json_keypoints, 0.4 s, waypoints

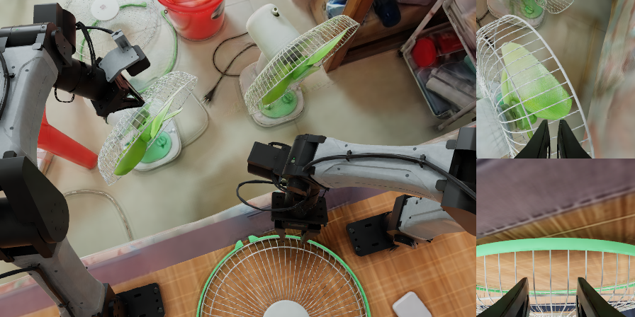R 43 -83 47, -55 22 -80, -38 -93 1, 38. L 384 140 116, -11 -54 -84, -91 -28 29, 9. Camera 46 29 817, 23 -7 -97, -28 -96 0
{"right": {"points": [109.3, -109.3, 143.6, 54.0, -56.2, 46.9, 32.1, -109.5, 47.3]}, "left": {"points": [397.3, 204.3, 216.6, 370.9, 136.0, 120.4, 397.7, 144.1, 111.8]}}

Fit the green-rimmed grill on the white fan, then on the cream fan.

{"right": {"points": [97.1, -103.6, 128.5, 42.1, -50.1, 31.9, 20.7, -103.0, 31.7]}, "left": {"points": [397.5, 204.5, 216.5, 371.8, 136.4, 120.0, 397.7, 144.2, 111.7]}}
